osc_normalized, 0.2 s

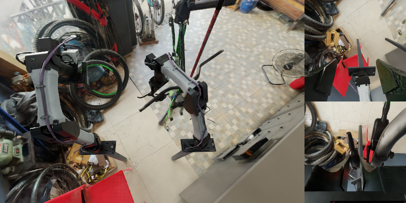R 324 -42 1167, 8 -2 -100, -78 -63 -5, 23. L 277 350 1324, 46 -2 -89, -3 -100 1, 87. Camera -138 -6 1908, 45 -3 -89, -3 -100 1

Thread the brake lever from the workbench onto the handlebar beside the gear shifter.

[-0.009, -0.005, -0.076, -0.017, 0.034, 0.000, 0.54, 0.000, 0.000, 0.000, 0.000, 0.000, 0.000, -1.00]
